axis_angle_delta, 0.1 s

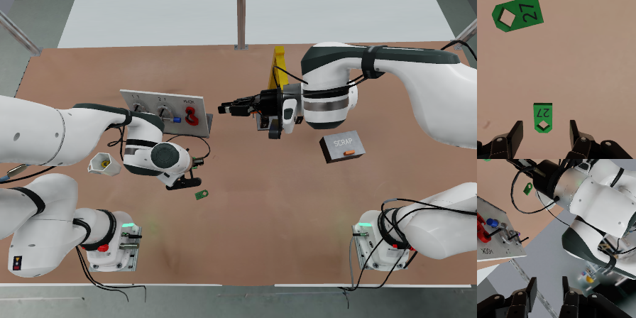R 324 67 378, 6 97 -24, -73 20 65, 34. L 254 236 61, 26 6 -96, -15 99 2, 58. Camera -53 19 935, 36 1 -93, -1 -100 -1

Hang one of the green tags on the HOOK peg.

right gripper: 3.4
left position: 1.3 -0.6 -0.9; rotation: -0.52 -0.01 -0.86 1.9; gripper: 5.9
